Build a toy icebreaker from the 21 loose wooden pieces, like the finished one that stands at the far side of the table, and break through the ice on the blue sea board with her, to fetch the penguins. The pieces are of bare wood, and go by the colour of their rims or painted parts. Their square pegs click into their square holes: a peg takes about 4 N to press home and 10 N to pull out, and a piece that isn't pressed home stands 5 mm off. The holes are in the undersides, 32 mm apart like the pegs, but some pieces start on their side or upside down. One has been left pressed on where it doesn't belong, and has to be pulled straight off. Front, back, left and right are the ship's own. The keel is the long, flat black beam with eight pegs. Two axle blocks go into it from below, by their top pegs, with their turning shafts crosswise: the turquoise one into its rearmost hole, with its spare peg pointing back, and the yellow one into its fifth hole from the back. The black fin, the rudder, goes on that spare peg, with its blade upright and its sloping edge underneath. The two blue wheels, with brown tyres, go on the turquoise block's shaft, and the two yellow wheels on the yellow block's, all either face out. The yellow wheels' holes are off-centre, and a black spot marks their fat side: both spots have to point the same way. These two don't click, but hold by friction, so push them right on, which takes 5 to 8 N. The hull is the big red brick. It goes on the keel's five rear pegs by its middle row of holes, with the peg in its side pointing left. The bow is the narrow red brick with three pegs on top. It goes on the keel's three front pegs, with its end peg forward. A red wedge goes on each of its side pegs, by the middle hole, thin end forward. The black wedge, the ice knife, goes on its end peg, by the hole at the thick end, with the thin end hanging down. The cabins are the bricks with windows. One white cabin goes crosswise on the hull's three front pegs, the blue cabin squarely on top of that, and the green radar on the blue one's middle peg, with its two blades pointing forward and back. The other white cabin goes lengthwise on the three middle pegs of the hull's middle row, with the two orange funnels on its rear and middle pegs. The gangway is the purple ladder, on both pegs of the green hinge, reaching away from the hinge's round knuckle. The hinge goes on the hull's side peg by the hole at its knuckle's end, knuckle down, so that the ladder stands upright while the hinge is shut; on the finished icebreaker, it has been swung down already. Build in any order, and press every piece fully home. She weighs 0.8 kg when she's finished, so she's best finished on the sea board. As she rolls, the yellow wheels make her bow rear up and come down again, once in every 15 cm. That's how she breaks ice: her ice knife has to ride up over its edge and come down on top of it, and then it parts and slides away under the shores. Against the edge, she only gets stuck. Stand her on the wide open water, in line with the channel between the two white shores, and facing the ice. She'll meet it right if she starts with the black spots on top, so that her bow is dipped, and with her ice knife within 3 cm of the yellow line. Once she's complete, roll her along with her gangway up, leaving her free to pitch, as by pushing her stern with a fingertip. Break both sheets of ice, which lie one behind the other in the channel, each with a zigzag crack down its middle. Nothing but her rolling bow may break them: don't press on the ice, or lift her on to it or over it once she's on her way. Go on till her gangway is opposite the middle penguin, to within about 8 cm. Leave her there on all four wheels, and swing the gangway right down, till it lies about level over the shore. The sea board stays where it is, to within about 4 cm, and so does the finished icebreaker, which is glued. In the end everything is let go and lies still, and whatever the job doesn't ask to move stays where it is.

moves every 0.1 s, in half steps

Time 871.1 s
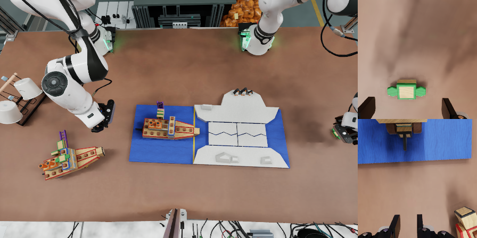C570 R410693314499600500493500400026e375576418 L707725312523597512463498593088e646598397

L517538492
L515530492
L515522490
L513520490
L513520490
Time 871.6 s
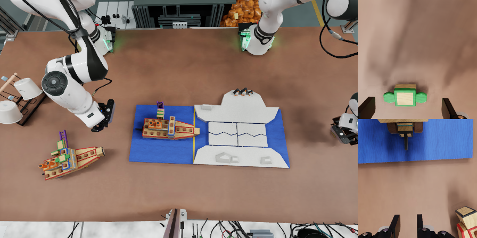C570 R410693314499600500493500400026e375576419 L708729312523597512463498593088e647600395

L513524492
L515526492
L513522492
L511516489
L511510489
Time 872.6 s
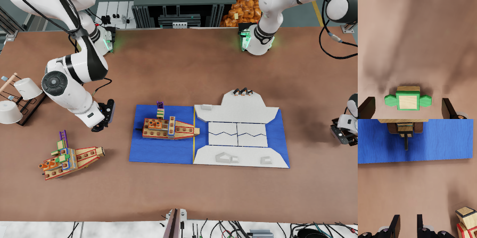C570 R410693314499600500493500400026e375576419 L710732312524597510463500593088e648602395

L500504498
hold
L496498497
L496498497
L496498499
L496498499
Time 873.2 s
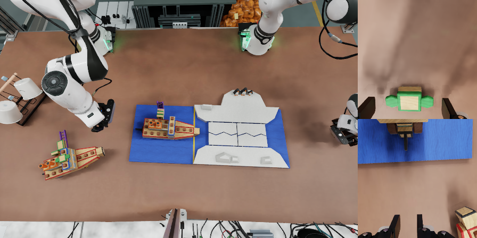C570 R410693314499600500493500400026e375576419 L710733311524597509463500593088e649603394

hold
hold
hold
hold
L500498502502500500460
L500498502502500500460
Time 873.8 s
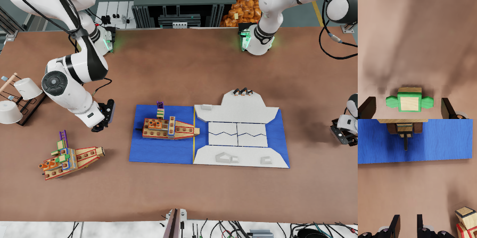C570 R410693314499600500493500400026e375576419 L710733311524597509463500593087e649603394

L500498502502500500460
L499500504502500500460
L499500504502500500460
L499500504502500500460
L497500504502500500460
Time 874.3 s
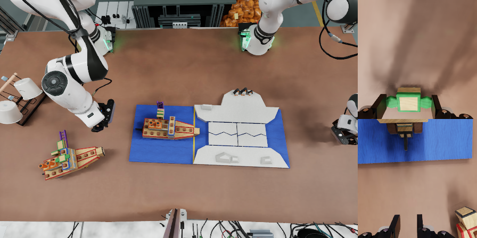C570 R410693314499600500493500400026e375576419 L710733311524597509463500593063e649602394

hold
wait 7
L500484500
L498468500
L476446499500506502490
L451428502499512504490
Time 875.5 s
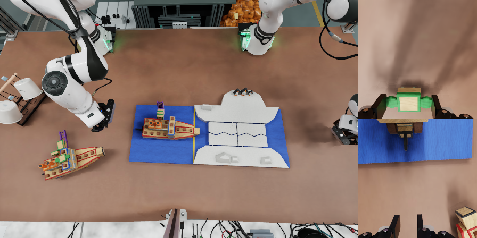C570 R410693314499600500493500400026e375576419 L709731311524597510463500593063e649602395

L402426505501524506490
L361434514503536508490
L325446523503544510490
L309452529503548510490
L306456531503550510490
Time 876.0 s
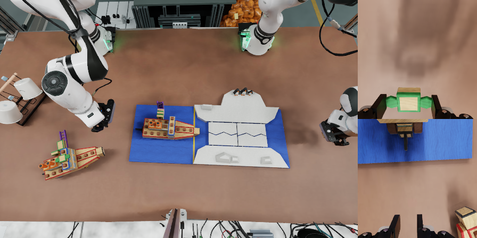C570 R410693314499600500493500400026e375576419 L683720308520598506484497599063e641591401

L312456532501552510490
L317456528499552510490
L321458527497552510490
L323458525495552507490
L323460523495552507490
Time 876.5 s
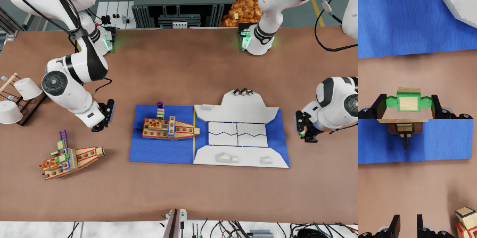C570 R410693314499600500493500400026e375576419 L647713309516599502515496599063e632582408

L323460523495552507490
L324462521493552507490
L324462519493552507490
L326462517493552507490
L326462517493552505490
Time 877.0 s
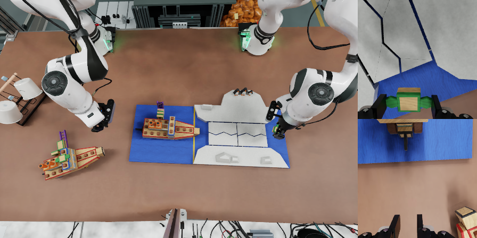C570 R410693314499600500493500400026e375576419 L615707309512599497543498590063e625578412

L326462515493552505490
L326464515493552505490
L327462513491552505490
L328462507492552503490
L328460501492552503490
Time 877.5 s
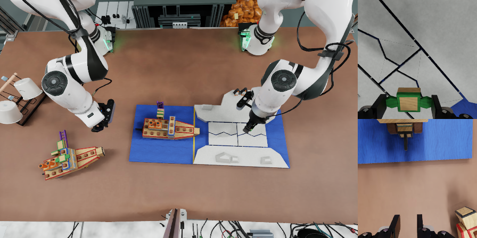C570 R410693314499600500493500400026e375576419 L577700312506599490571503570063e617577415

L327462497492552503490
L325466495492550501490
L323472493494550501490
L318478490494550501490
L316482490496552501490
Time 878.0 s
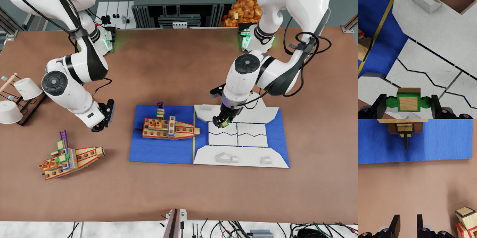C570 R410693314499600500493500400026e375576419 L544691313502598482589507545063e610579413

L314484487496552499490
L312484487494552499490
L308484485494550499490
L312484487494550499490
L318486486494548497490
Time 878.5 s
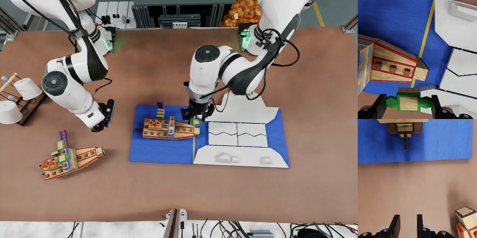C570 R410693314499600500493500400026e375576419 L514686313498597477598507518063e601586407

L340490487494542497490
L359494485496536497490
L393500488498528500490
L419504487500522500490
L449508489500516500490
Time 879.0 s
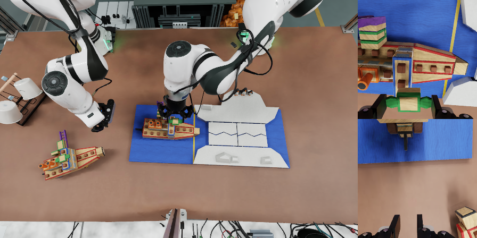C570 R410693314499600500493500400026e375576419 L492682312495596474600505499063e589596403

L469508492500510500490
L478508495500508500490
L482506500502508500490
L482506502502508500490
L481508504502506500490
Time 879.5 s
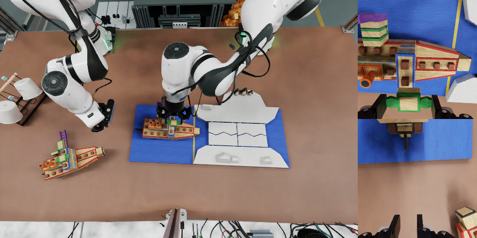C570 R410693314499600500493500400026e375576419 L490682311494596474600505496063e588598401

L483508504
L487508504
L492504503
hold
hold
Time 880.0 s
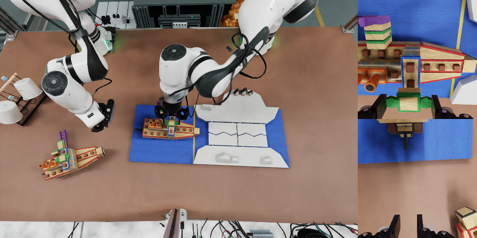C570 R410693314499600500493500400026e375576419 L487684311494597475600505494063e587600401

L502496500
hold
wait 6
L501508506498500502490
L501516508
L499526508
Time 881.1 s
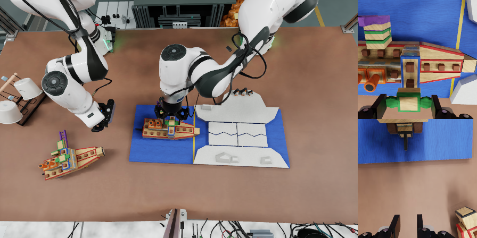C570 R410693314499600500493500400026e375576419 L488684311494597475600505494063e587600401

L499530506
L498524502
L499518496
L499512494496498503490
L501510492496498503490
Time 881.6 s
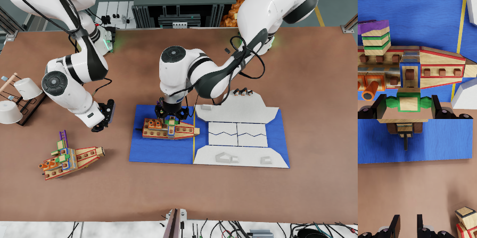C570 R410693314499600500493500400026e375576419 L487686313494597476600504493063e587600401

L501508492496498503490
L501508492496498503490
L503508494
L505506495
L504502497
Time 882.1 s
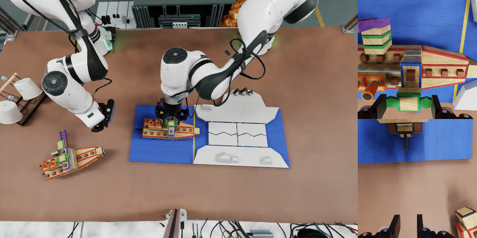C570 R410693314499600500493500400026e375576419 L487688312492597475600506494063e587600400

L504498497
L502494498
L502494500
L502494500
L502494502
L502496502
L502496502
L502496502
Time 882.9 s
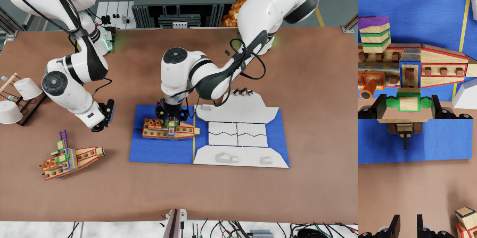C570 R410693314499600500493500400026e375576419 L487688312493596474600506494063e587600400

L502498502
hold
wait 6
L500502500
L500506500
L500510500
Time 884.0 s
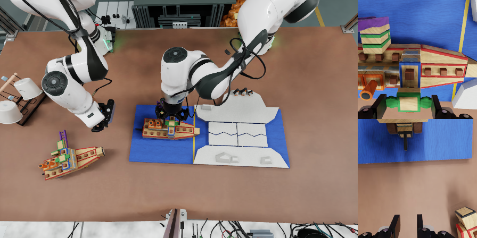C570 R410693314499600500494500400026e375576419 L487688312493596474600506494063e587600401

L500512500
L498516498
L499520496
L499520496
L497524496
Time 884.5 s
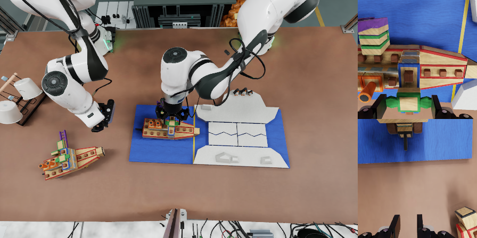C570 R410693314499600500494500400026e375576419 L487688312493596474600505494063e587600401

L496530497
L496530497
L496530497
L498530500
L498528500
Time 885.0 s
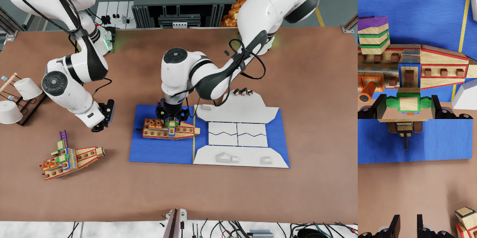C570 R410693314499600500494500400026e375576419 L488689312493596473600505494063e587600401

L496526499
L492520499
L492518501
L492518501
L492516501
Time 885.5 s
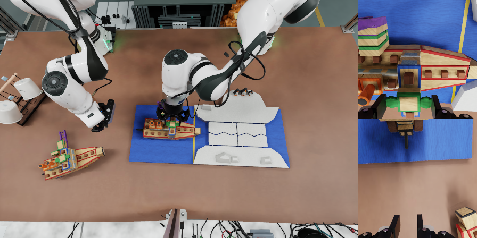C570 R410693314499600500494500400026e375576419 L488691312493596473600506494063e587600400

L494512501
L494508501
L498508500
L500508500
L500508500
L500508500
L500508500
L500508500
L500508500
L500508500
L500508500
L500514500
L500520500
L500522502
L500522502
L500522502
L500522502
L500522502
L502512502
L502504502
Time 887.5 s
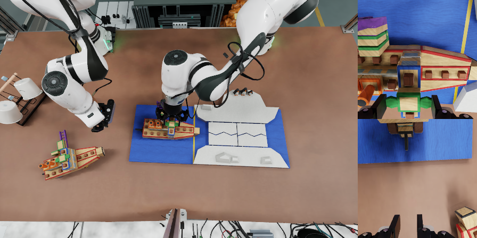C570 R410693314499600500494500400026e375576419 L487691312492596473600506494063e587601400

L502504502500500498514
L502504502500500498510
L502504502500500498510
hold
L503488494
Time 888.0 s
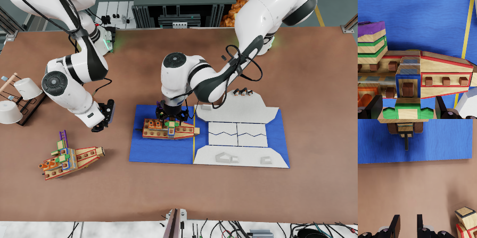C570 R410693314499600500494500400026e375576419 L487694313493596474600506494073e586602400

L503476490
L503474490
L503478492
L504482497
L504490501
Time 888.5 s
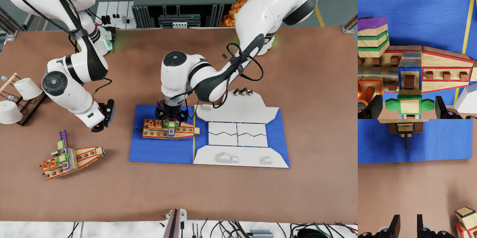C570 R410693314499600500494500400026e375576419 L487692312492596473600506494073e586601400

L506496503
L506500503
L503504504
L503504504
L502502502
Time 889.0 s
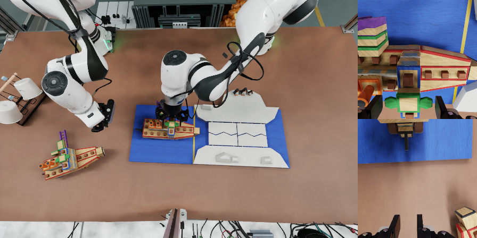C570 R410693314499600500494500400026e375576419 L487691312493596473600506494073e586601400

hold
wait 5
R514504500499500494474 L501486506
R526506499498502486474 L503470510
R559514498496504469475 L506446519
R583522497494508457490 L509426525
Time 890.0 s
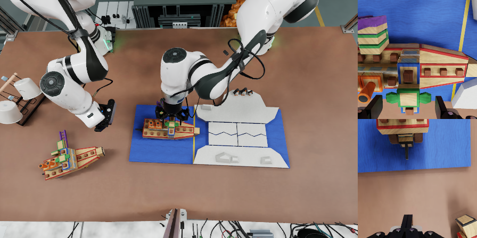C570 R415693314508600500492500400000e375577418 L487688312494596472600505494073e587599401

R605530498491510444500 L522430533505488505460
R613534501490512438500 L535442537509476509460
R603532502492512442500 L561464538512452516460
R587528501492510451500 L581480541516436518464
R561520500495508463500 L595486543517424522480
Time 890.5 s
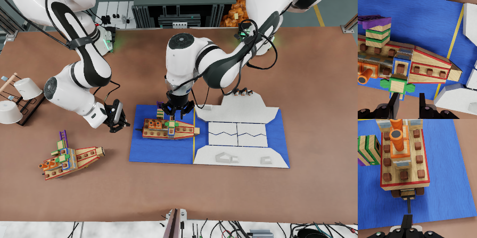C570 R436698313544590495487501401000e375578415 L496679316495596474598509518024e592590407

R542514500495508473500 L601486544517416524487
R520508499496506485500 L603484544515412524500
R506502501497504494500 L605482542513410524500
L605480542511408522500
L603480542511408522500
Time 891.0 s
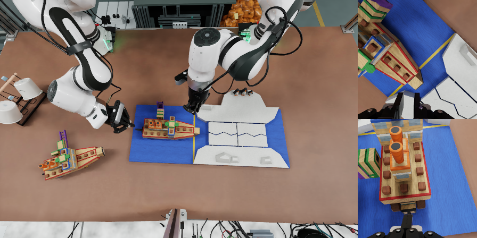C570 R440700313551586494486501401000e374580413 L515677323497598481572515568017e601580416

L601480542509408521500
L600480539509408521500
R497500504 L600480537508406519500
R495502505 L600480537508406519500
R497500506 L598478535508406517500
